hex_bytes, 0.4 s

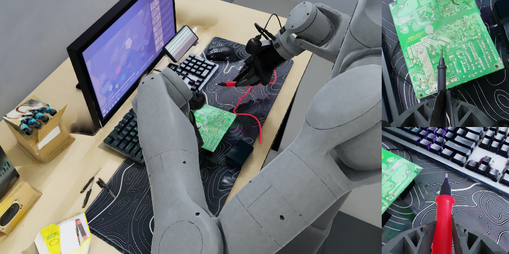R 128 756 764, -64 77 0, 1 1 100, 18. L -10 754 578, 18 92 36, 66 16 -74, 8. Camera 852, 0 78 62, 100 0 0

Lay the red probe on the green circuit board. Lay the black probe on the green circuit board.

8E481088CA2785D591FFFA558E89858847B66AEFFF
